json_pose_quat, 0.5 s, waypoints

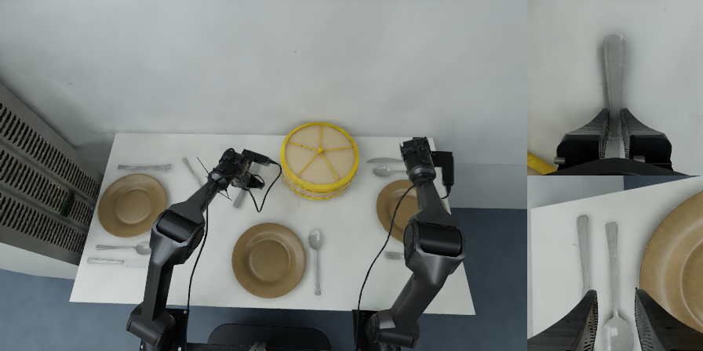R 459 -456 123, 25 -43 -87, -95 5 -30, 25. L 437 88 22, 12 -4 -99, 36 93 1, 14. Camera 12 -1 990, 43 2 -90, 1 -100 -2
{"right": {"position": [0.459, -0.456, 0.123], "rotation": [0.052, 0.642, -0.723, 0.252], "gripper": 0.025}, "left": {"position": [0.437, 0.088, 0.022], "rotation": [0.065, 0.181, 0.981, -0.009], "gripper": 0.014}}

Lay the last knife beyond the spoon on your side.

{"right": {"rotation": [0.051, 0.641, -0.723, 0.252]}, "left": {"position": [0.272, -0.037, 0.059], "rotation": [0.057, 0.066, 0.996, -0.022], "gripper": 0.000}}
